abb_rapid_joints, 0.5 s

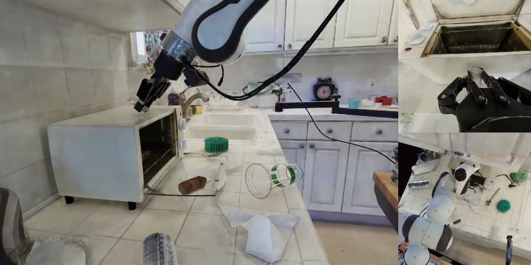R joints -6 28 7 -107 -1 175 -4, 791 9 224, 63 4 -77, -7 100 0, 38. Camera 420 588 301, 32 -92 -23, -95 -32 -3
MoveAbsJ [-6.1,28.0,7.0,-106.8,-0.8,174.8,-4.0], vmax, fine, tool0;
g_MoveTo 37.9;

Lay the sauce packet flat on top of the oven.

MoveAbsJ [-6.1,30.2,7.3,-104.7,-0.7,175.8,-4.1], vmax, fine, tool0;
g_MoveTo 0.0;
